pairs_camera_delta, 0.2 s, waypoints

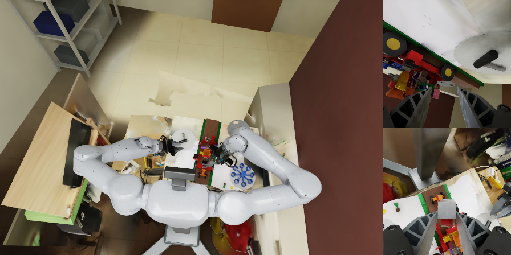R 110 181 1166, -44 53 72, -77 -64 0, 22. L -63 111 1366, 79 5 61, -46 -62 64, 35. Camera 1355, 2 -48 -88

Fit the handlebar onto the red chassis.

R: position x=-6 y=+4 z=+10 rotation rx=-0.9 ry=+0.5 rz=-3.7 grip=-22 | L: position x=-9 y=-5 z=+11 rotation rx=+1.0 ry=-1.3 rz=+2.5 grip=-1
